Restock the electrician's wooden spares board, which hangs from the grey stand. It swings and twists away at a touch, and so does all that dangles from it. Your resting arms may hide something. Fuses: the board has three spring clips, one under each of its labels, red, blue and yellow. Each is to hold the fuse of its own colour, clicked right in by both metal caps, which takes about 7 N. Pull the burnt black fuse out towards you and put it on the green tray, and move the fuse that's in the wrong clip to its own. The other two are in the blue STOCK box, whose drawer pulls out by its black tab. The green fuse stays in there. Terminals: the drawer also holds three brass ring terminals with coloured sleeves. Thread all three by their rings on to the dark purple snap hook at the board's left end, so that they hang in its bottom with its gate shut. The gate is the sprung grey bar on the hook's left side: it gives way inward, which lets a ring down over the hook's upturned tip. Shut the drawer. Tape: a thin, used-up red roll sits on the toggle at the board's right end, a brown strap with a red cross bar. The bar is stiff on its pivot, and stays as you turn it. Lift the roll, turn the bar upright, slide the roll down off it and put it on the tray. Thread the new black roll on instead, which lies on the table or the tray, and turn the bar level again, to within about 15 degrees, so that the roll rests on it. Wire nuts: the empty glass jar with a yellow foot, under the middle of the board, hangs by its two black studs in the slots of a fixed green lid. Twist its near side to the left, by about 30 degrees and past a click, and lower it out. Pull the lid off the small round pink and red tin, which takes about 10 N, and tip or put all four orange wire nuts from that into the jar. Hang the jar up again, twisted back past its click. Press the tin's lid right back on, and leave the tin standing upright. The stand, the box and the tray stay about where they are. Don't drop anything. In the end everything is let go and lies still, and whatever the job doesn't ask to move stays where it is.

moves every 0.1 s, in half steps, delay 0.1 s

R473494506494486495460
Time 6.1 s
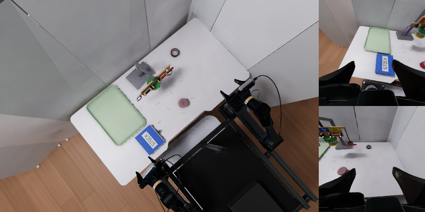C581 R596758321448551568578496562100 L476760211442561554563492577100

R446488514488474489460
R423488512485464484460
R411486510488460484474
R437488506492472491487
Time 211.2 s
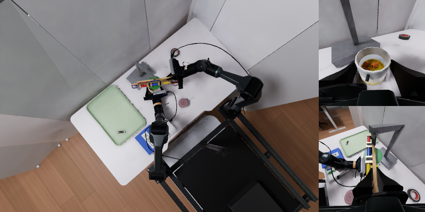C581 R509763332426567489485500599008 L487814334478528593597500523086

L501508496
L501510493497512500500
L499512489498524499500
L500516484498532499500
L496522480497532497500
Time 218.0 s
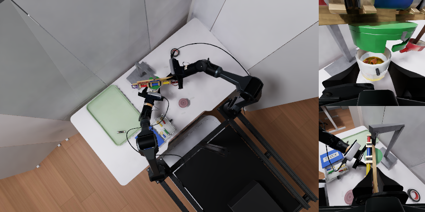C581 R509763332426567489485500599008 L489794330521530593598499478071

L503476505507502501490
L505476507507500501490
L505476507507500501490
L503476505507500501490
L503476505507502501490
L503476505507502501490
L503476505507500501490
L503476505507502501490
L503476505507502501490
L503476505507500501490
L511464509511502502490
L515452510514502502490
L519452509514502502490
L523456507514502502490
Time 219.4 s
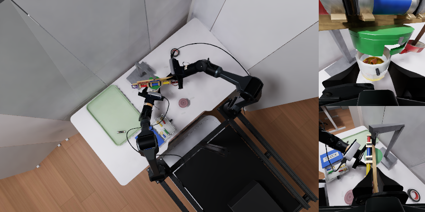C581 R509763332426567489485500599008 L490793330521529593598499478071

L522462506513500501490
L519464506511500502490
L512474505507500501490
L505480507
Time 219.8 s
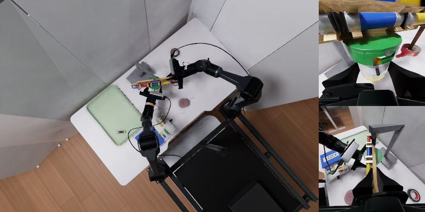C581 R509763332426567489485500599008 L492790331521526594598501478071

L503484505
L503482505
L503482505
L503482505
L502482504
L502482504
L503484505
L503484505
L503484505
L502484504
L502484504
L502484504
L503484505
L502484504
L502486504
L502486504
L502486504
L502486504
L502486504
L502488504
L503490503
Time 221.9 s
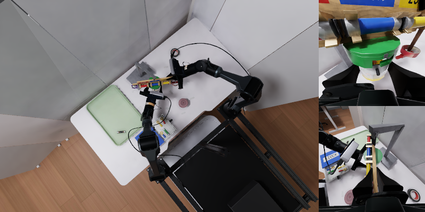C581 R509763332426567489485500599008 L492789331521525595598501478071

L502494501
hold
hold
hold
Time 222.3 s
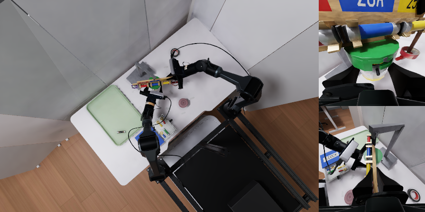C581 R509763332426567489485500599008 L492788331521524595598502478071

L497500497499498502490
L493502496497496503490
L493502496497496503490
L493502496497494503490
L494502495
L497502495
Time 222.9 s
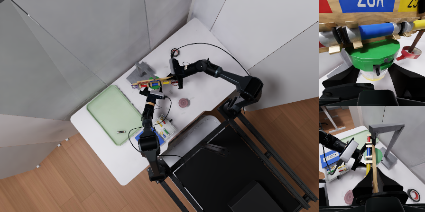C581 R509763332426567489485500599008 L492788331519525595598504480071

L500498494497500497490
L502494494
L502490494
L502486494
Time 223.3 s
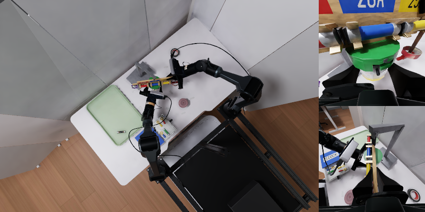C581 R509763332426567489485500599008 L491788331518526595598503480071

L502482494
L504480495
L503470503
L502460507507502498490
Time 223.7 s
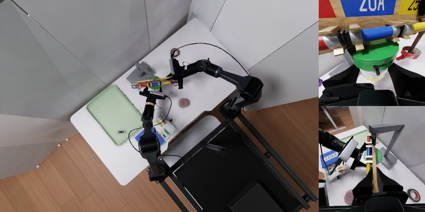C581 R509763332426567489485500599008 L491787331518528594598503481071

L502470504507502498490
L500486503
L500494503
L502494501
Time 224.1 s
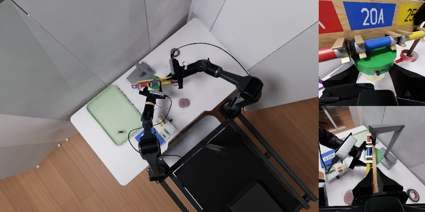C581 R509763332426567489485499599008 L491784331518526595598503481071

hold
hold
hold
hold
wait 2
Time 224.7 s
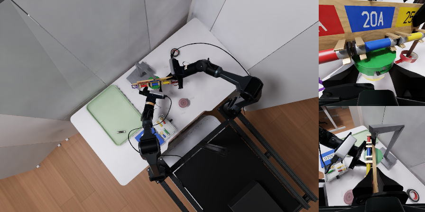C581 R509763332426567489485499599008 L491783331518525595598503481071

hold
L500496500
L501492498
L500492500
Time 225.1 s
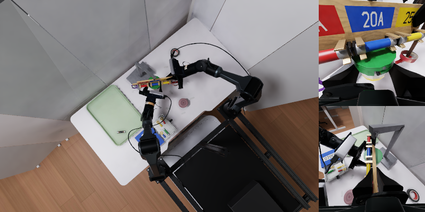C581 R509763332426567489485499599008 L491783331519525595598502480071

L500492500
L501496498499490502490
L503498497497480500490
L503498497497472500490
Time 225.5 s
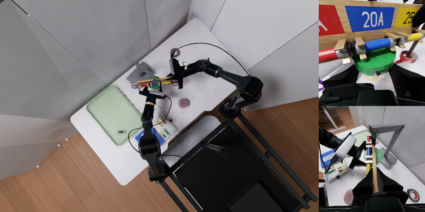C581 R509763332426567489485499599008 L491783331515525596599502484071

L503498497498470499490
L501494498500470500490
L501490498503470500490
L502496501503470500490
